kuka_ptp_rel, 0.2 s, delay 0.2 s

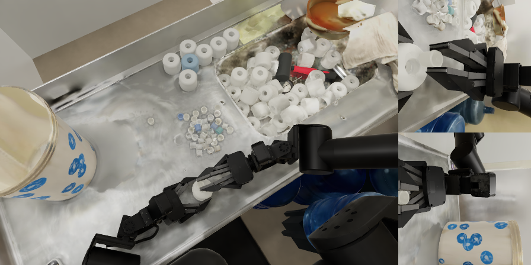R joints -4 -81 61 -116 -41 -36 27, 243 -134 217, 18 97 -13, 98 -19 0, 18. L joints 5 22 -41 -122 -4 25 -49, 236 -121 156, -3 -94 -34, -100 2 1, 55. Camera 170 -73 880, 28 -17 -94, -52 -85 0

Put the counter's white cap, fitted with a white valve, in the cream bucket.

R: PTP_REL {A1 0.29, A2 0.07, A3 -0.33, A4 -0.01, A5 -0.10, A6 0.22, A7 -0.12}
R: GRIP(3.5)
L: GRIP(39.7)
